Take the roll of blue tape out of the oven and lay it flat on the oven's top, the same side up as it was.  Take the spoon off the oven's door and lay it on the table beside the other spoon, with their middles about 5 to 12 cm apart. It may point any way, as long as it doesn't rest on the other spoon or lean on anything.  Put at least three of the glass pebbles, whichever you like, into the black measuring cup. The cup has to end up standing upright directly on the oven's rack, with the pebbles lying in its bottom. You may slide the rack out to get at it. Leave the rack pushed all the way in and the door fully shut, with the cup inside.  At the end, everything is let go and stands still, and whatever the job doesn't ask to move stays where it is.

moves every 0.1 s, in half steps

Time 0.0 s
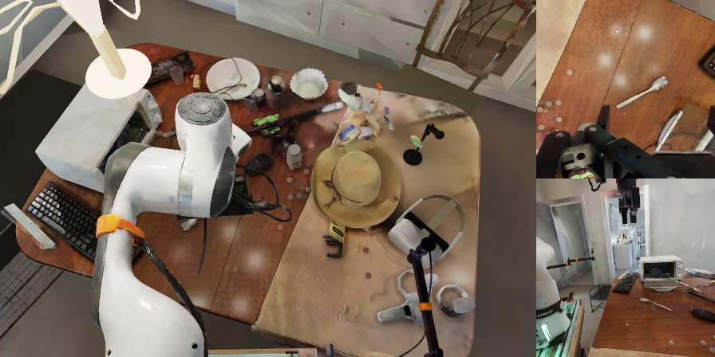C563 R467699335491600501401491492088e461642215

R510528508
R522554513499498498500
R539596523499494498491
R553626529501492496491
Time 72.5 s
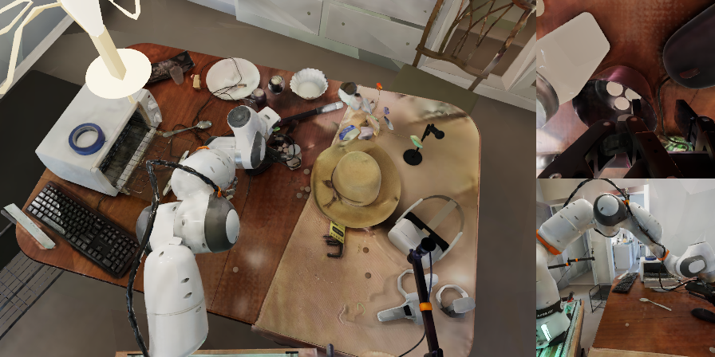C563 R501805434527592527404525509036e456690317

R509526533
R506516530
R502512524
R502512522
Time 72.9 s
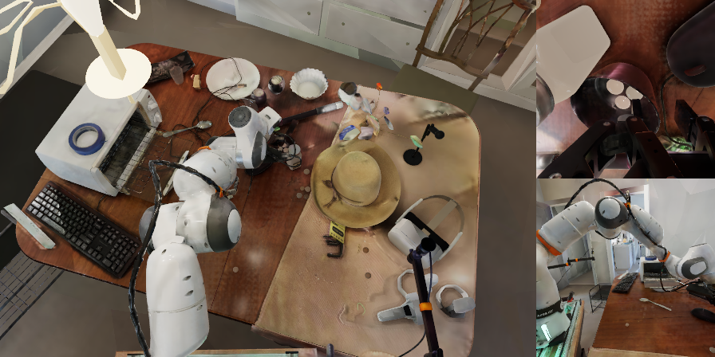C563 R501806436527592528404526509036e457693318

R503514520502498499464
R503514518502498499464
R502514516502498499466
R501510512500500500477
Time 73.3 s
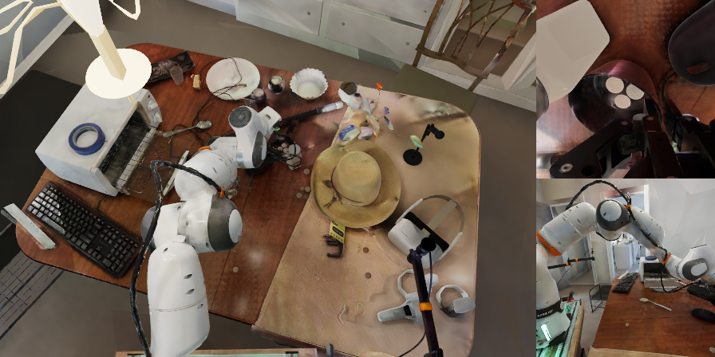C563 R501807438527592528404526508010e457694318

R501504510500500500486
R499502504500500500495
R499502498498500501495
R500502494498500501495
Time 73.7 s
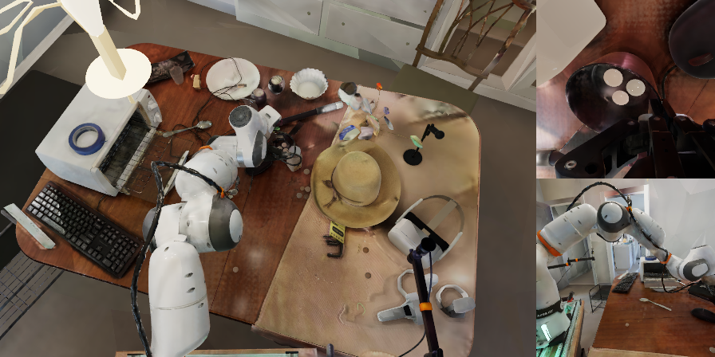C563 R501807439527592529404526509005e457696319

R500502494
R500502494
R500502494
R500502494
R500502494
R500502494
R500502494
R500502494
R500502494
R500502494
R500502494
R500502494
R497486497
R494470500
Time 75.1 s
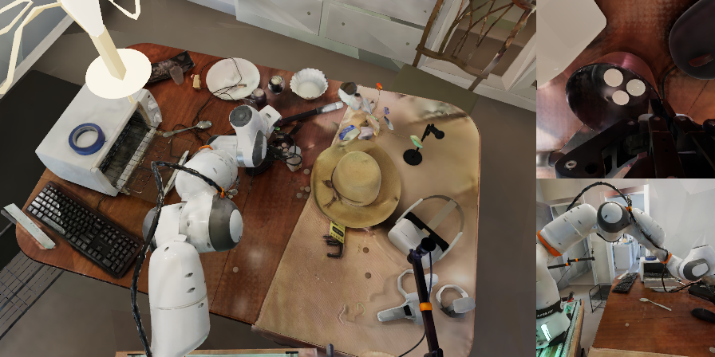C563 R501807439527592529404526508005e457695319

R471434499
R451400501
R413376490502494499496
R383366473502488501496
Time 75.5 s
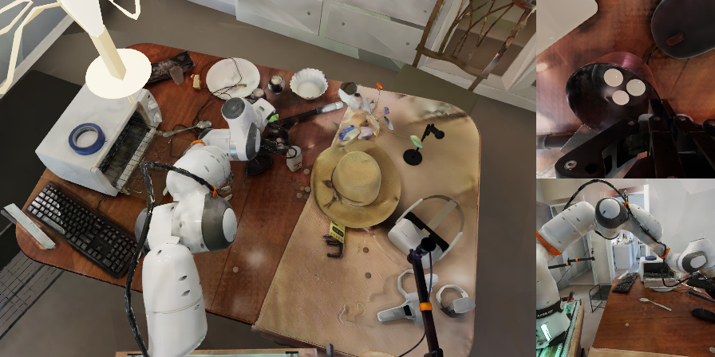C563 R494798440526592529404526506005e454690317

R361392441499468502496
R352418415497450503496
R348444395497436503496
R347454389499430504496
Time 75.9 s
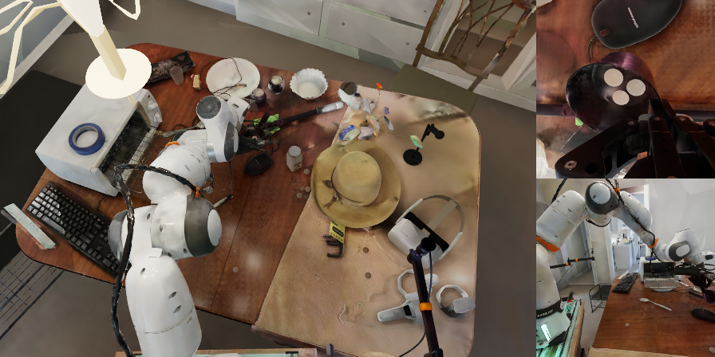C563 R472790432518593531404524483005e448676309

R344456386501426504496
R342454386501424504496
R343450388501424504496
R348446393503424505496
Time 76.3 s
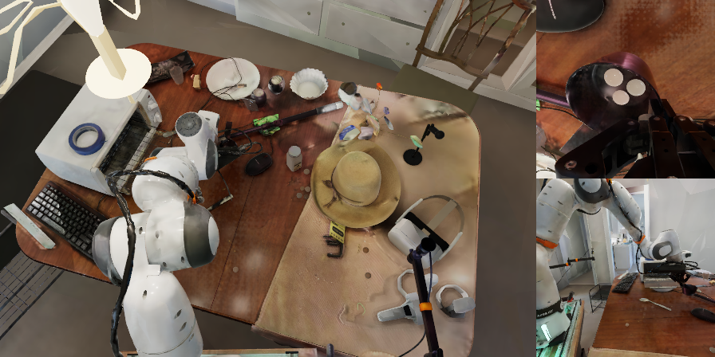C563 R447789418503595531417519448005e449665301

R351446396505424505496
R354446400505426505496
R352450408505426505496
R349452420505424505496
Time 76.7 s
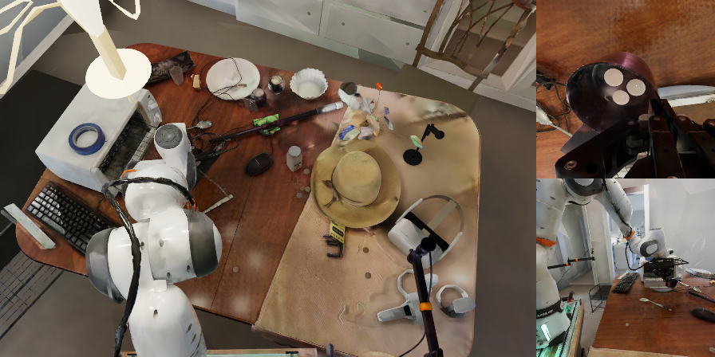C563 R423786403488596527442515420005e450658294

R345458452507442502496
R342464479507462502496
R341472517506480500496
R337478547506490498496
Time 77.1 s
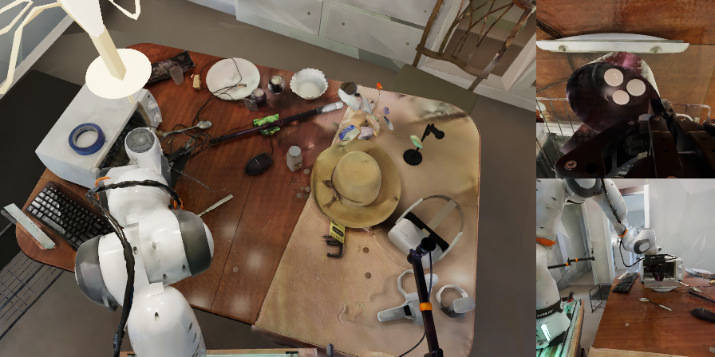C563 R399783398481595523460514409005e447658293

R350492568506498498496
R369506576506502498496
R416522567508504498496
R455532555508504498496
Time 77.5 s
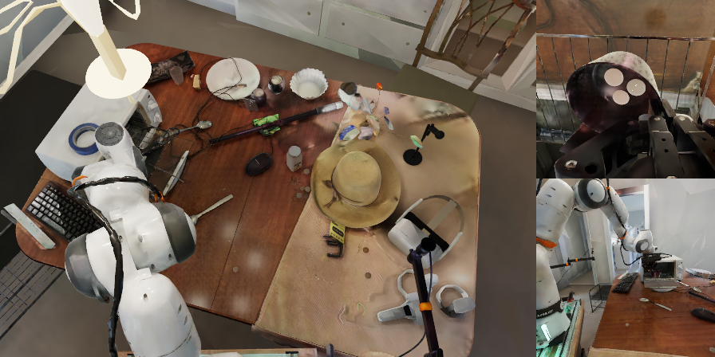C563 R380786402480595523463514408005e439664298

R483526544508506498496
R495514536508506500496
R495498530508506500495
R496498524508506500495
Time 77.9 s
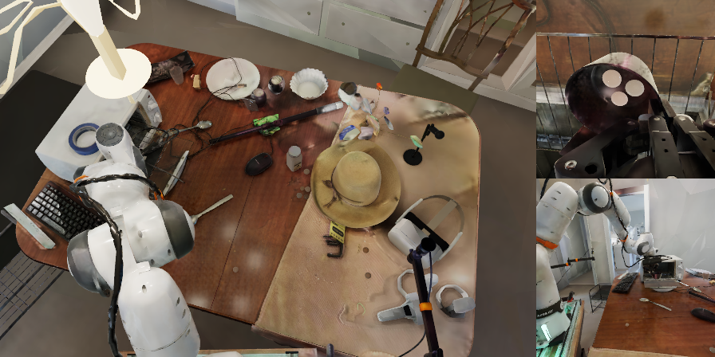C563 R379789404481595523462514408005e437668301

R496498524508506500495
R496498524508504500495
R496498524508504500495
R496498524508504500495
R496498524508504500495
R496498524508504500495
R496498524508504500496
R496498524508504500496
R495494522508504500495
R495490522508504500495
R495488522508504500495
R495488522508504500495
R495488522508504500495
R495488522508504500495
R495492522508504500495
R495494522508504500495
R495496520506504500496
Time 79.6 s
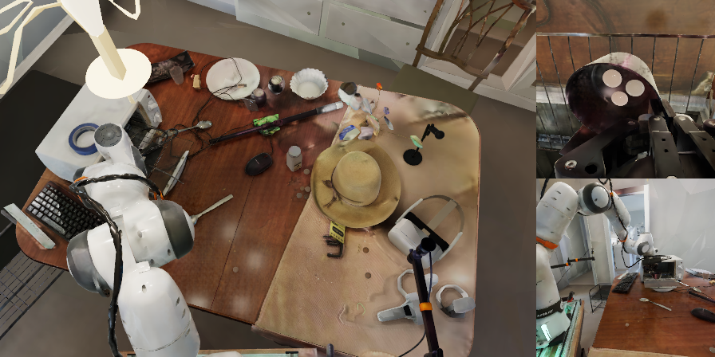C563 R379789405481595523462515409005e437668301

R497500519506502500496
R499500519506502500496
R499500519506502500495
R501500518506502500495
R501498518506502500495
R501498518506502500495
R501498518506502500496
R501500518506502500495
R501500518506502500495
R500500508502500501496
R499500498500500500495
R499500498500500500520
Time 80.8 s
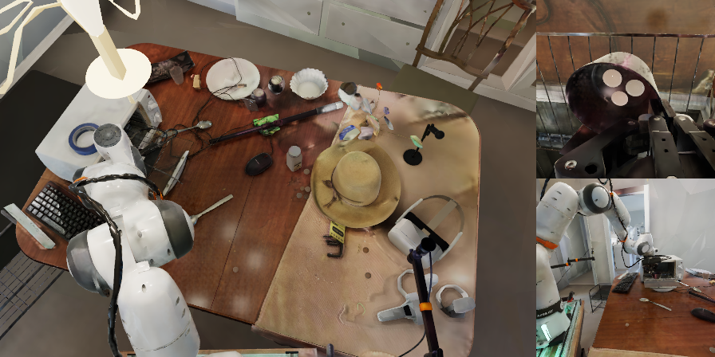C563 R378789405481595524461515409005e437668301

R499500498500500500520
R499500498500500500519
R500496500500500500509
R498492501
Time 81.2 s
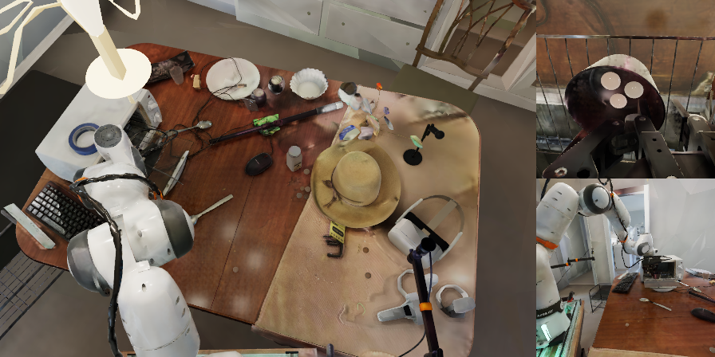C563 R378790405481595523461515409025e437668301

R498492501
R498492501
R500494500
R499496498
R499496498
R499496496
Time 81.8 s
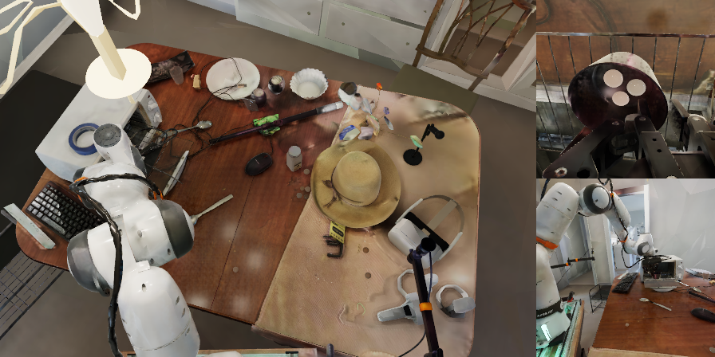C563 R378790405481595524461515409025e437668301

R504476491
R509454485
R540440473499498511500
R574436460495496522500
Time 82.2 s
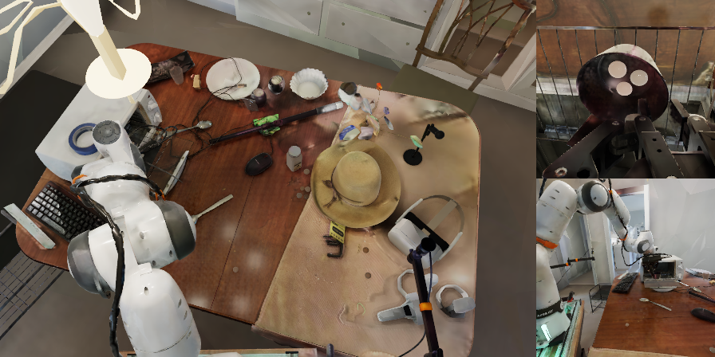C563 R379784405478595524460514409025e440666300

R614462447493492537500
R606482454496490532500
R618506453498488538500
R578514459499490529500
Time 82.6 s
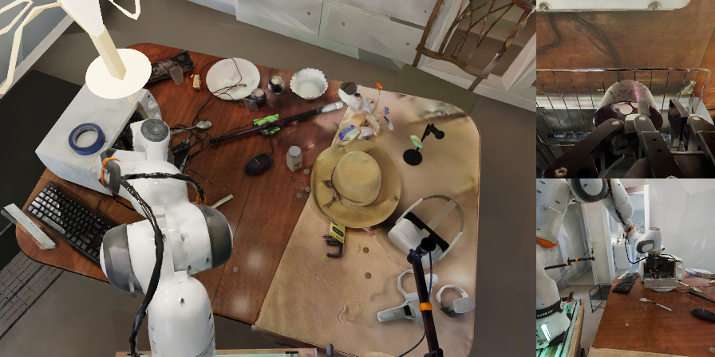C563 R396781400461590518461502408025e457661298

R551548466502492522488
R529580478504494514488
R507604486504496507481
R494614493503498505491
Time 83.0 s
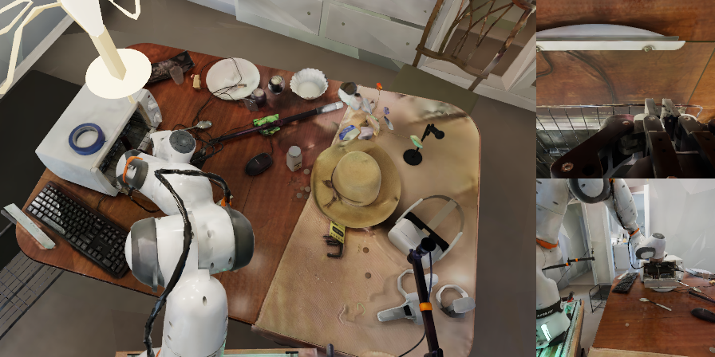C563 R402790396455588517463499407007e465664300

R492596500505498505488
R493574504505498503500
R487544512505498503500
R478522518504498501500
